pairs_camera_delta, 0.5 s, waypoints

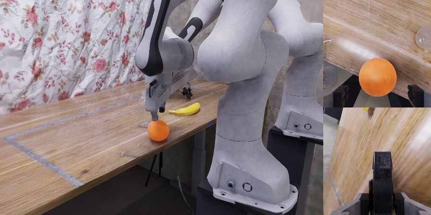R 128 -84 1556, 59 77 22, -80 55 22, 29. L -10 20 1032, 0 95 31, 25 -30 92, 77. Camera 436, 0 -95 -31

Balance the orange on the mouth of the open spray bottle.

R: position x=-29 y=-2 z=+1 rotation rx=+0.0 ry=+0.0 rz=+0.2 grip=+28 | L: position x=-1 y=+26 z=+8 grip=+1
